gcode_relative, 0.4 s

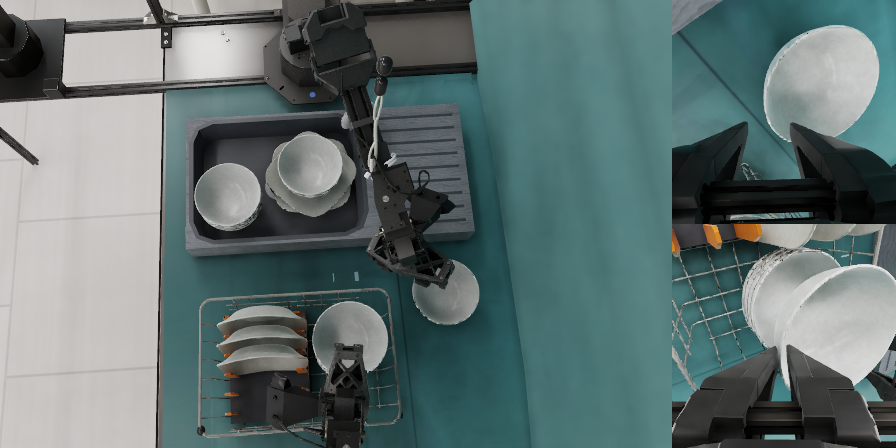R 39 -222 175, 6 42 -90, 10 90 43, 2. L 175 -42 98, 24 -16 -96, 83 -48 29, 33. Camera 14 -285 1275, 2 29 -96, 100 -6 0

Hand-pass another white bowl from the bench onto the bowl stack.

T1 G91 G1 X0.1 Y-0.1 Z0.1 A0.1 B-0.1 C0.1 S0.0
T2 G91 G1 X0.0 Y-0.4 Z-1.1 A0.1 B0.1 C-0.1 S34.2
